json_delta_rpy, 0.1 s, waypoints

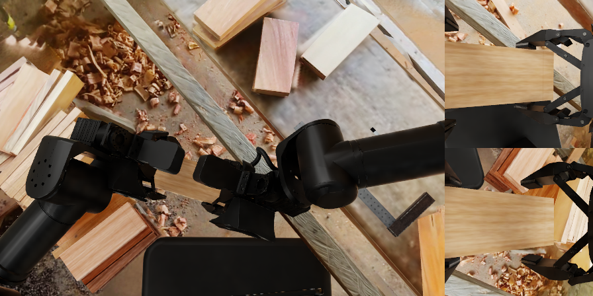R 304 23 255, 25 52 -82, 91 -42 0, 74. L 342 106 257, -22 -46 -86, -91 42 0, 95. Camera 191 18 1119, 22 -3 -98, -12 -99 0

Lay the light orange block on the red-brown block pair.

{"right": {"position": {"x": 1.7, "y": -0.1, "z": 2.0}, "rotation": {"roll": 0.1, "pitch": 0.2, "yaw": -0.5}, "grip": 0.32}, "left": {"position": {"x": 9.1, "y": 21.6, "z": 36.3}, "rotation": {"roll": 0.1, "pitch": -0.1, "yaw": 0.2}, "grip": 1.00}}
